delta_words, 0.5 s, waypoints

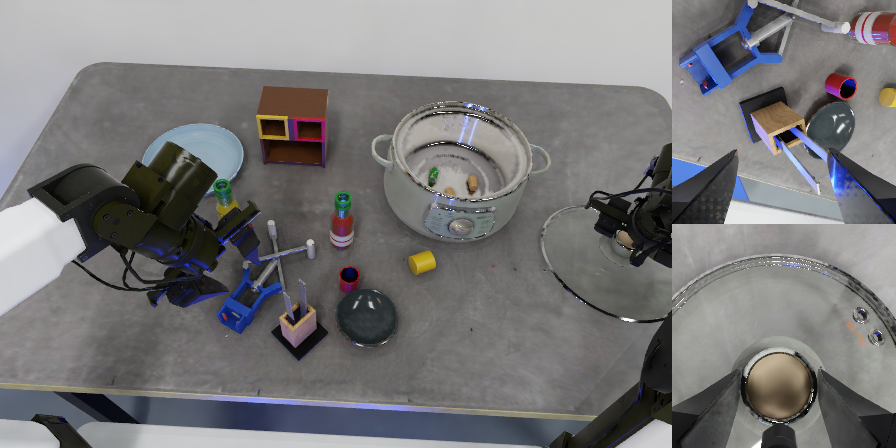R 470 627 423, 27 89 37, 80 0 -60, 46. L -120 553 316, 38 91 19, 76 -42 50, 52. Camera 726, 1 81 58, 100 -1 0

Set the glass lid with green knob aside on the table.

R right 2 down 30 away 23 tipaway 4 ccw 4 tipright 3 close 46 L right 32 up 9 near 2 tipnear 12 ccw 5 tipleft 8 close 1
